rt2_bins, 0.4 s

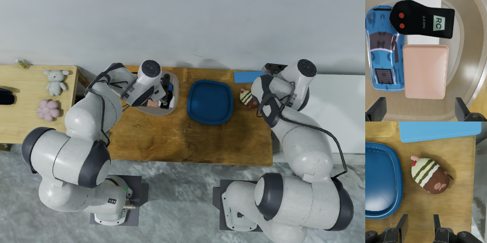R 437 -359 193, 1 13 -99, 0 -99 -13, 36. L 463 170 117, 4 19 -98, -100 7 -2, 88. Camera 69 -19 1358, 21 0 -98, 4 -100 0

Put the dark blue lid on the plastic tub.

0 130 153 99 128 128 129 151 126 142 145 125 126 155 0
